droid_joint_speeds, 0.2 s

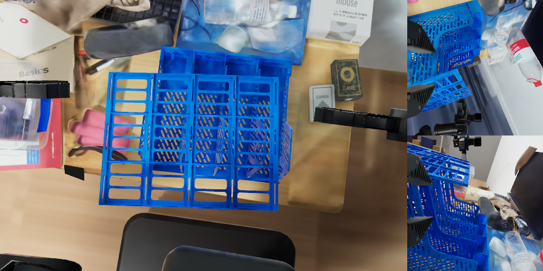R joints -20 -62 8 -97 -129 77 -1, 392 -168 254, 10 91 -41, 29 -42 -86, 50. L joints 14 69 34 -95 90 84 -50, 361 327 280, 23 -92 -33, -29 -39 87, 50. Camera 169 30 1070, 18 3 -98, 15 -99 0

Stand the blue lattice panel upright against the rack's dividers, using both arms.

[-0.96, 0.44, 1.00, 1.02, -0.04, 0.52, 0.55, 0.56, -1.11, 0.91, -2.50, 0.60, 0.82, -0.81, -0.64, 0.55]
